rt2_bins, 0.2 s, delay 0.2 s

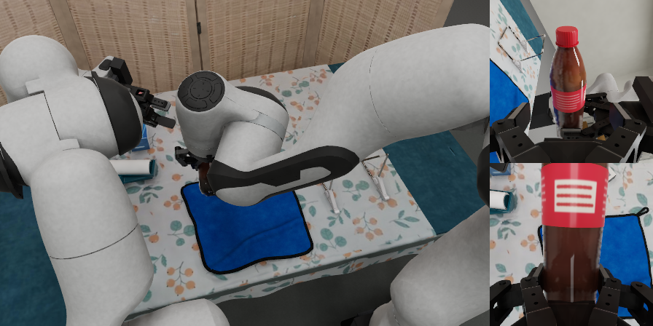R 395 69 230, 34 -6 -94, -15 -99 1, 53. L 520 134 274, -52 -84 -14, -33 5 94, 85. Camera -182 154 954, 60 -17 -78, -27 -96 0

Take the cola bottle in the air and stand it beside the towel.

0 128 127 128 127 128 127 214 120 117 125 129 129 128 0
